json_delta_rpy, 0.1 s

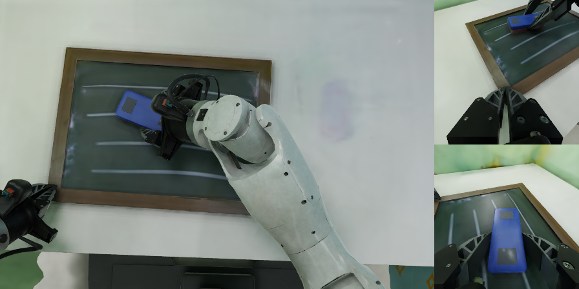R 389 128 26, 25 65 -71, 94 -35 1, 57. L 242 310 24, 49 -31 -81, -54 -84 -1, 0. Camera 155 2 960, 19 1 -98, 4 -100 0

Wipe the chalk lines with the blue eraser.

{"right": {"position": {"x": -0.2, "y": 10.6, "z": -0.1}, "grip": 0.20}}
